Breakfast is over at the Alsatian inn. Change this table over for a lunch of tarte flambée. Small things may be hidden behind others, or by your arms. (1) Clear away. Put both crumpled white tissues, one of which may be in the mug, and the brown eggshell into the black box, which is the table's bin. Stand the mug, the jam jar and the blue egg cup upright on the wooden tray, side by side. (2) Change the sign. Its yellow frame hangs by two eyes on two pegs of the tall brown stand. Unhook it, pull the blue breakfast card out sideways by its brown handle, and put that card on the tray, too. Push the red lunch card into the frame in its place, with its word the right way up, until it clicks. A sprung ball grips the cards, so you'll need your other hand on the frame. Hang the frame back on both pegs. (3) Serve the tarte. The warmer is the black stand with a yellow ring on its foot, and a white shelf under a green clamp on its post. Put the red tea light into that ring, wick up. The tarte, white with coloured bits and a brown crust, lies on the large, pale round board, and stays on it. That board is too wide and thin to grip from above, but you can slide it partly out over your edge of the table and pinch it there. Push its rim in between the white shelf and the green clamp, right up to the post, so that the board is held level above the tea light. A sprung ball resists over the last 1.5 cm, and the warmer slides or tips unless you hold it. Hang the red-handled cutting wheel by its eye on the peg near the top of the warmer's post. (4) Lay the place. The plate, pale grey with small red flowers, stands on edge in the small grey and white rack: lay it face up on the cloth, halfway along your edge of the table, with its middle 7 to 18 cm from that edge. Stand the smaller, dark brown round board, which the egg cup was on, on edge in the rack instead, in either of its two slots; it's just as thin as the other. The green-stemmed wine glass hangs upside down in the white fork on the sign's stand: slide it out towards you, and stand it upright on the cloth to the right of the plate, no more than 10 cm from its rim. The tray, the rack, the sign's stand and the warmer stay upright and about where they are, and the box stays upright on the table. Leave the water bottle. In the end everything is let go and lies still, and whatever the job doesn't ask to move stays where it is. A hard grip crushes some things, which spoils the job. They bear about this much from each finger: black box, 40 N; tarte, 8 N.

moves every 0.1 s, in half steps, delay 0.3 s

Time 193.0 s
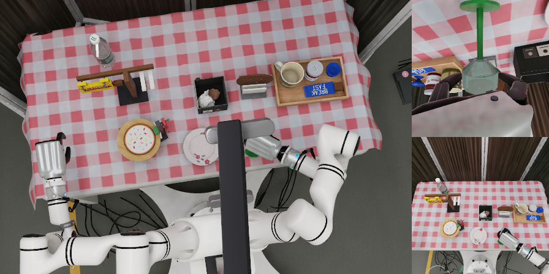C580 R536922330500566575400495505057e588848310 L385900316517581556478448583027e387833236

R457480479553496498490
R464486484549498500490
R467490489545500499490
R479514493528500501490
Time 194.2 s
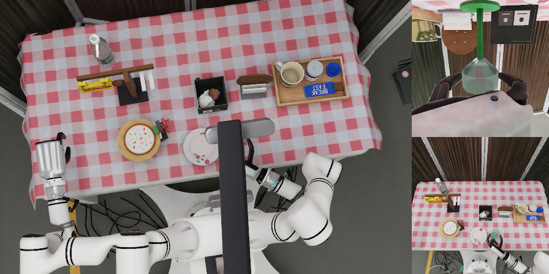C580 R522921324497508600400500497057e584873295 L385900316517581556478448583027e387833236

R500506500
R500512500
R498514498
R496514497
R496516497
R498512498
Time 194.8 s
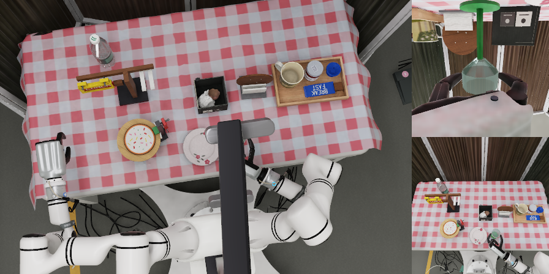C580 R523923325497507600400500497057e584874294 L385900316517581556478448583027e387833236

R498510498e510506485
R498510498e510506485
R500510500
R500508500
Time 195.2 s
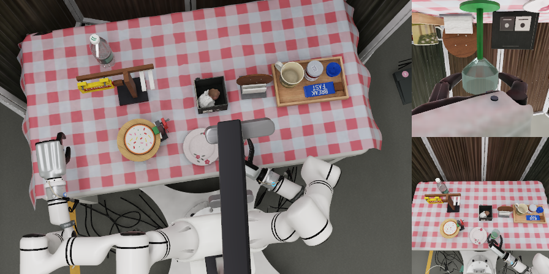C580 R523925324497507600400500497057e584875292 L385900316517581556478448583027e387833236

R498506498
R498506498
R496506497
R496506497
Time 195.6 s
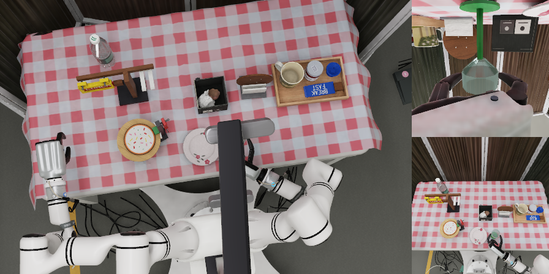C580 R523927325497507600400500497057e585876290 L385900316517581556478448583027e387833236

R496506497e510504487
R498508498e510504485
R502506502
R502506502
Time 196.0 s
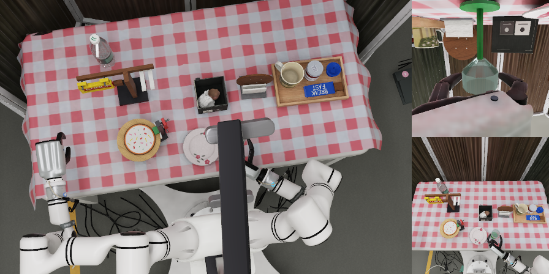C580 R522928324497507600400500497057e585877289 L385900316517581556478448583027e387833236

R500506500
R498506498
R500500500
hold
